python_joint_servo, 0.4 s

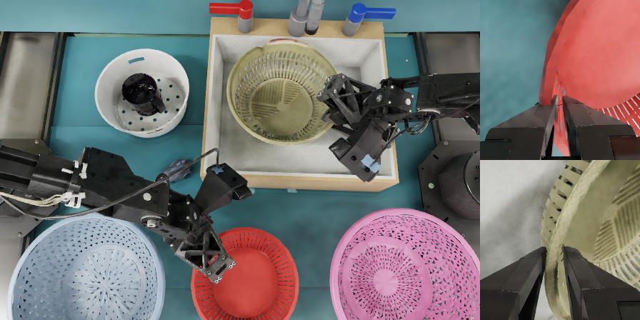R joints -17 -16 48 -10 32 -70, 115 -168 106, 22 39 -89, 46 77 45, 12. L joints -11 11 25 -24 36 -39, -131 55 68, -30 -28 -91, -64 -65 41, 2. Camera -129 3 677, 28 0 -96, 0 -100 0
right.servo_j([-0.296, -0.274, 0.833, -0.175, 0.567, -1.214])
right.gripper.move(0.012)
left.servo_j([-0.188, 0.195, 0.432, -0.423, 0.636, -0.683])
left.gripper.move(0.002)

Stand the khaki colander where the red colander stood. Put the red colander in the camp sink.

right.servo_j([-0.291, -0.287, 0.834, -0.174, 0.569, -1.220])
right.gripper.move(0.000)
left.servo_j([-0.186, 0.182, 0.436, -0.419, 0.637, -0.693])
left.gripper.move(0.000)
